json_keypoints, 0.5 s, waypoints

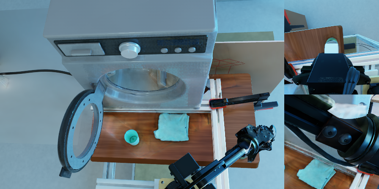R 157 -201 117, 1 -1 -100, -99 13 -1, 27. Camera -5 -1 938, 37 15 -92, 6 -99 -14
{"arm": {"points": [156.5, -200.1, 237.4, 180.9, -204.5, 117.6, 133.9, -198.2, 117.2]}}

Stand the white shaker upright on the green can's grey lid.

{"arm": {"points": [156.2, -200.0, 234.6, 187.6, -203.7, 114.7, 126.1, -195.4, 114.4]}}
